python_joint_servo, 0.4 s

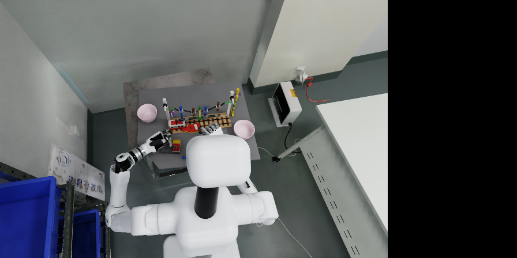R joints -7 -14 22 -114 76 -6 -33, 396 -24 214, 50 86 -2, 10 -4 99, 10, tips -38 133 187, -45 164 207, -50 121 152, -70 125 143, -91 131 136. L joints -16 28 8 -121 75 59 -9, 383 108 215, 10 -88 47, 80 -21 -56, 19, tips 22 101 201, 22 157 213, 33 118 159, 55 122 155, 77 127 151. Camera -101 28 1124, 48 -3 -88, -11 -99 -2
right.servo_j([-0.114, -0.241, 0.385, -1.997, 1.332, -0.104, -0.574])
right.gripper.move(0.010)
right.move_thumb(-0.038, 0.133, 0.187)
right.move_index(-0.045, 0.164, 0.207)
right.move_middle(-0.050, 0.121, 0.152)
right.move_ring(-0.070, 0.125, 0.143)
right.move_little(-0.091, 0.131, 0.136)
left.servo_j([-0.287, 0.495, 0.132, -2.112, 1.307, 1.035, -0.156])
left.gripper.move(0.019)
left.move_thumb(0.022, 0.101, 0.201)
left.move_index(0.022, 0.157, 0.213)
left.move_middle(0.033, 0.118, 0.159)
left.move_ring(0.055, 0.122, 0.155)
left.move_little(0.077, 0.127, 0.151)

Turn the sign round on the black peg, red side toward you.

right.servo_j([-0.196, -0.218, 0.398, -1.893, 1.721, 0.027, -0.812])
right.gripper.move(0.000)
right.move_thumb(-0.038, 0.132, 0.187)
left.servo_j([-0.324, 0.641, -0.007, -2.154, 2.184, 0.899, 0.612])
left.gripper.move(0.025)
left.move_index(0.022, 0.156, 0.213)
